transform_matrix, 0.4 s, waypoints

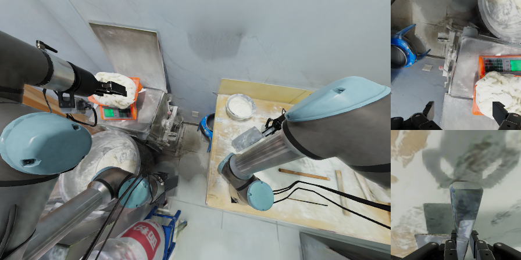R 344 -454 73, -33 48 -81, -82 -57 0, 24. L 363 338 412, 46 0 -89, -1 100 0, 87. Camera 70 14 754, 39 1 -92, 2 -100 0
right matrix: 0.459 -0.824 -0.332 0.344 -0.673 -0.567 0.476 -0.454 -0.580 0.005 -0.814 0.073; gripper: 0.024
left matrix: -0.885 -0.008 0.465 0.363 -0.007 1.000 0.004 0.338 -0.465 0.000 -0.885 0.412; gripper: 0.087

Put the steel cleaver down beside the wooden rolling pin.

right matrix: 0.464 -0.822 -0.332 0.345 -0.672 -0.570 0.472 -0.454 -0.577 0.004 -0.817 0.082; gripper: 0.000
left gripper: 0.088
